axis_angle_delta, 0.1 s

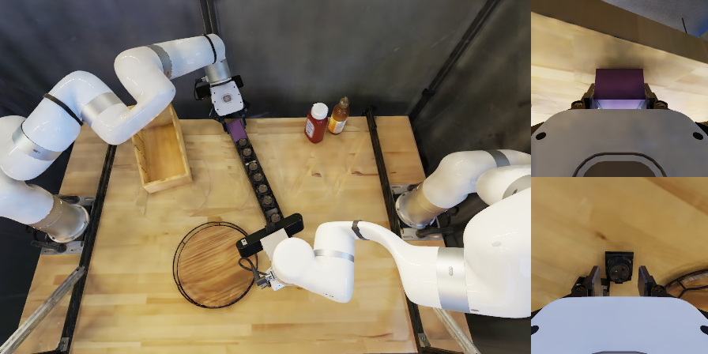R -189 -114 55, 0 0 -100, -41 91 0, 48. L 325 28 27, -63 -22 -74, 34 -94 0, 54. Camera -285 -63 890, 43 -1 -90, -4 -100 -1

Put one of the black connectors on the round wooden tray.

right position: 0.2 0.1 -0.4; rotation: -0.40 -0.91 0.09 0.1; gripper: 4.9
left gripper: 1.2
